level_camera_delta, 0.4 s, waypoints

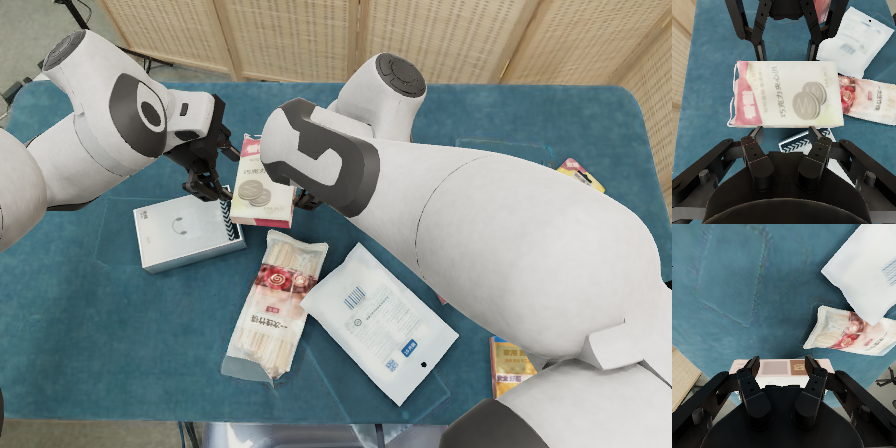R -61 725 365, -42 91 3, -10 -1 -100, 70. L -188 724 377, 41 91 -4, -9 0 -100, 70. Camera 844, 0 93 37, 100 0 0

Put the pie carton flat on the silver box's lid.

R439502472501516500501 L451502485499516499501
